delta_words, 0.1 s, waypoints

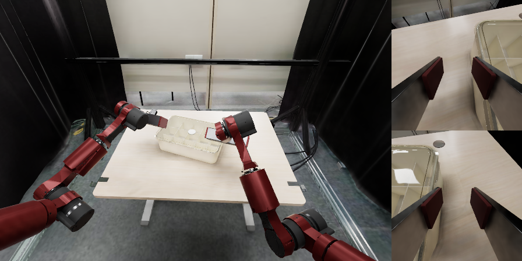R 150 556 611, 27 72 64, 93 -3 -36, 40. L -187 553 737, 23 71 67, 94 1 -34, 40. Camera 636, 0 63 78, 100 0 0

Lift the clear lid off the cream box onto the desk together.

R left 2 up 8 away 1 tipaway 1 ccw 1 tipleft 1 open 2 L right 1 up 8 cw 1 tipright 1 open 1
